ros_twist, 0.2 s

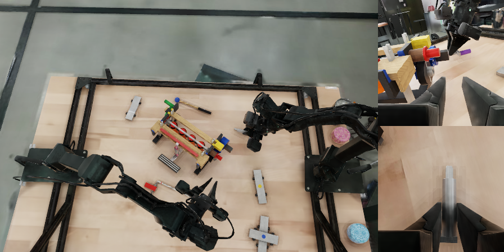R 157 -195 35, 15 48 -87, 96 -28 1, 12. L -63 -59 104, 86 -50 -13, -52 -83 -19, 15. Camera -305 29 1070, 42 0 -91, 3 -100 2

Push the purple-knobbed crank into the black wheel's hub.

right_twist: {linear: {x: 0.000, y: -0.004, z: 0.104}, angular: {x: 0.01, y: -0.01, z: 0.00}}
right_gripper: {position: 0.000}
left_twist: {linear: {x: 0.000, y: 0.000, z: 0.000}, angular: {x: 0.00, y: 0.00, z: 0.00}}
left_gripper: {position: 0.014}
